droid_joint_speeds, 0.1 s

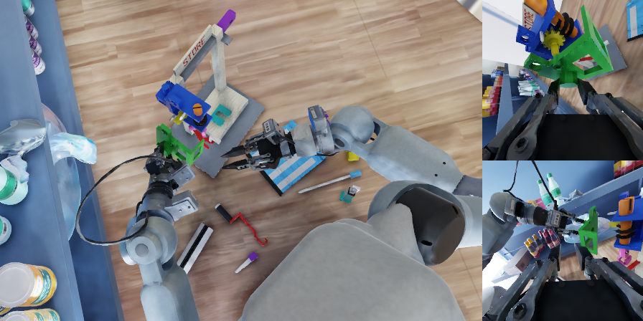R joints -98 52 42 115 43 -11 -49, 343 -143 400, 54 82 -17, 76 -56 -33, 28. L joints 59 -81 -3 -113 62 10 58, 481 -71 354, 60 -55 -58, -67 5 -74, 32. Camera 116 44 1433, 19 -20 -96, -72 -69 0

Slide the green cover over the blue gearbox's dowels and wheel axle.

[0.00, 0.00, 0.00, 0.00, 0.00, 0.00, 0.00, 0.71, -0.04, -0.04, 0.04, 0.08, -0.12, 0.12, -0.17, 1.00]
